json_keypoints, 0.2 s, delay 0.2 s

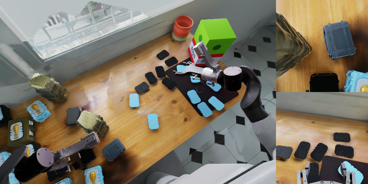R 465 -331 126, 79 22 -57, 25 -97 -2, 71. L 320 270 52, 1 -25 -97, -100 -2 0, 70. Camera 181 80 772, 37 -21 -90, -48 -88 1
{"right": {"points": [370.1, -357.1, 194.4, 453.9, -287.2, 127.1, 476.8, -374.8, 125.6]}, "left": {"points": [319.3, 300.8, 167.6, 275.3, 269.2, 51.4, 365.3, 271.3, 51.6]}}

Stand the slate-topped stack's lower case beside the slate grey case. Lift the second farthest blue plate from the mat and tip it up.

{"right": {"points": [370.1, -357.3, 194.3, 453.9, -287.4, 126.9, 476.8, -375.0, 125.3]}, "left": {"points": [322.0, 303.3, 188.2, 279.5, 269.2, 72.1, 369.9, 276.4, 72.3]}}
